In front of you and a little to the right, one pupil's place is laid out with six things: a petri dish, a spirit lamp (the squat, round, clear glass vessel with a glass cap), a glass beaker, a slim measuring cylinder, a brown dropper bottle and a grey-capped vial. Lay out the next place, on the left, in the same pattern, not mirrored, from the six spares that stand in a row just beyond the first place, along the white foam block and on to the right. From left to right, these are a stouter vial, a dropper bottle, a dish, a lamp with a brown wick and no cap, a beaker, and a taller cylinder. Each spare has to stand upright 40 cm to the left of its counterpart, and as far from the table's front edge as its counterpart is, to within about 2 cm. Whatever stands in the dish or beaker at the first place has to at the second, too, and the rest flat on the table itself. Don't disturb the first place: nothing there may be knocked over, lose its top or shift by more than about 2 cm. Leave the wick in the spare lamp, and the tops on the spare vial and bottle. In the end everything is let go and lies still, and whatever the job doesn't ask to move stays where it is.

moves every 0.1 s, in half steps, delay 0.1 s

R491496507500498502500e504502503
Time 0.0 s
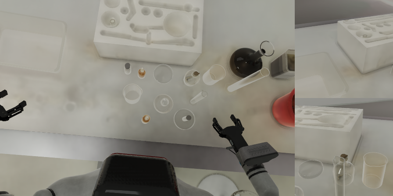C578 R585678269485557581598500518066e565621161 L404652281540559570588497453066e409629199

R469482522501490508500e520510512
R434464539502478516500e540518525
R411450548501468520500e555524539
R397444544497460521500e567528554
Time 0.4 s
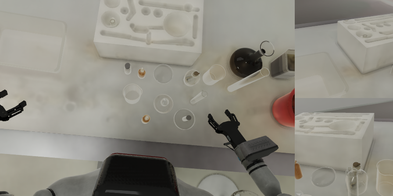C578 R576673274473555579596509527066e569623164 L404652281540559570588497453066e409629199

R391442532494456517500e571526565
R395446518489458511500e568522574
R410452504485462506500e563518579
R431462493486466500500e556512577
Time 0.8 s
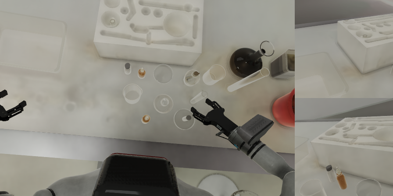C578 R555662279446554564583524550066e582628177 L404652281540559570588497453066e409629199

R450472490487472496500e545506571
R470482490489480493500e534502558
R485490494493488493500e521500538
R496498499498496496500e508500515
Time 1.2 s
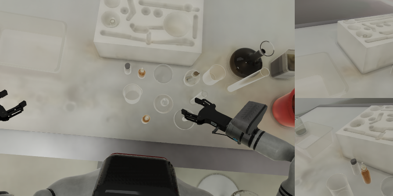C578 R546657277437561549574528560066e590630189 L404652281540559570588497453066e409629199

hold
hold
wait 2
R497502506e503500506
R489510524497500504500e505504522
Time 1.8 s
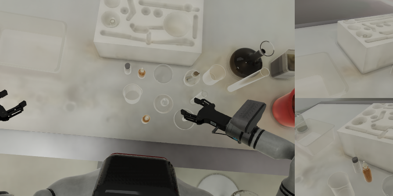C578 R545657277437562548574528561066e591630192 L404652281540559570588497453066e409629199

R474524546493500507500e508506543
R458538566491502507500e510508563
R443554576488500504500e508506580
R436572581486498498500e504504594
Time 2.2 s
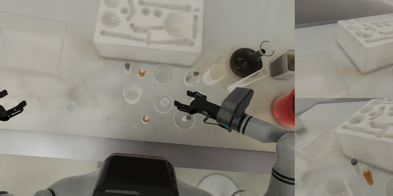C578 R539664287435562545574535558066e593631201 L404652281540559570588497453066e409629199

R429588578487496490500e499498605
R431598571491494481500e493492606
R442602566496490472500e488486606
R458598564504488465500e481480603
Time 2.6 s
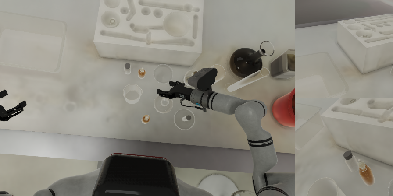C578 R527684301441572537576534556066e592630220 L404652281540559570588497453066e409629199

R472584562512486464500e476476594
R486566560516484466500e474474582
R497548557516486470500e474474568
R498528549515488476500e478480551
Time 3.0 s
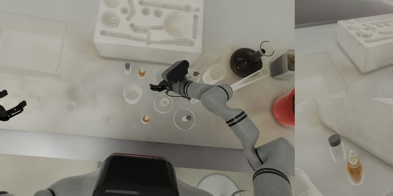C578 R523701312457582537576511564066e589625237 L404652281540559570588497453066e409629199

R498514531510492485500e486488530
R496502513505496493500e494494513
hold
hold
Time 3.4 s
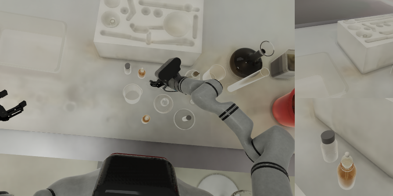C578 R523704317463584540573500568066e586623243 L404652281540559570588497453066e409629199

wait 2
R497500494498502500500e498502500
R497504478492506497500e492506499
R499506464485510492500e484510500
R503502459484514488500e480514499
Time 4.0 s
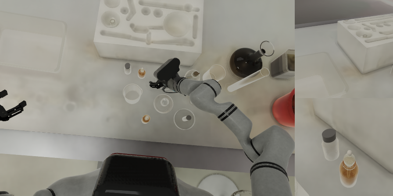C578 R523705315466586538576501565066e585624243 L404652281540559570588497453066e409629199

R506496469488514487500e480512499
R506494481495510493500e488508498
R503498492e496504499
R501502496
